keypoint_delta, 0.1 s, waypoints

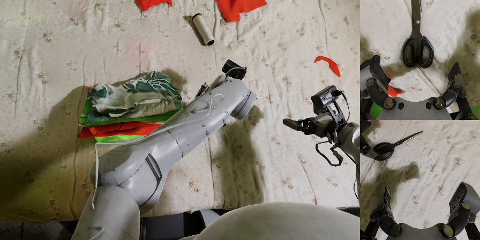R 495 701 266, -39 66 64, 85 -1 53, 120. L 271 801 312, 17 94 30, 87 0 -49, 121. Camera 854, 17 94 29, 98 -18 0

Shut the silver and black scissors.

R500500500 L502508507495503490495503490
